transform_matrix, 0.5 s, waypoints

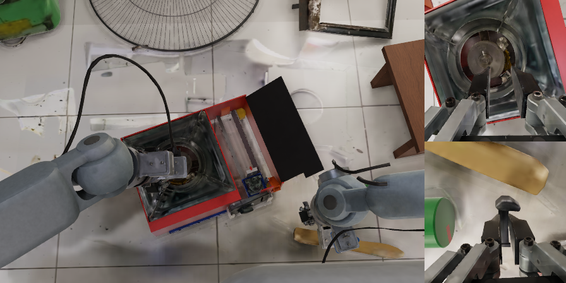R 255 -182 63, 5 0 -100, -23 97 -1, 9. L 341 149 199, 19 -29 -94, -98 -6 -18, 22. Camera 105 62 1183, 30 -1 -96, -2 -100 0
right matrix: -0.972 -0.231 0.048 0.255 -0.231 0.973 0.001 -0.182 -0.047 -0.011 -0.999 0.063; gripper: 0.009
left matrix: 0.000 -0.982 0.187 0.341 -0.954 -0.056 -0.294 0.149 0.300 -0.179 -0.937 0.199; gripper: 0.022

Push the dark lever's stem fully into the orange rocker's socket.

right matrix: -0.958 -0.286 0.010 0.254 -0.286 0.958 0.005 -0.135 -0.011 0.002 -1.000 0.074; gripper: 0.000
left matrix: 0.001 -0.982 0.187 0.341 -0.954 -0.058 -0.294 0.149 0.300 -0.178 -0.937 0.199; gripper: 0.021
